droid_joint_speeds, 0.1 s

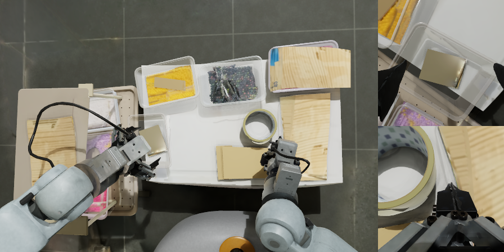R joints -53 65 -18 110 73 -24 76, 417 -117 24, 56 -12 -82, -21 -98 0, 0. L joints -19 -17 76 -114 -60 41 9, 407 226 112, 27 -27 -92, -82 -56 -7, 92. Camera 440 4 910, 1 15 -99, -1 -99 -15

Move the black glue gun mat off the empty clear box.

[0.00, 0.00, 0.00, 0.00, 0.00, -0.01, 0.02, 1.00, -0.36, -0.48, 0.48, 0.39, 0.37, 0.02, 0.66, 0.00]
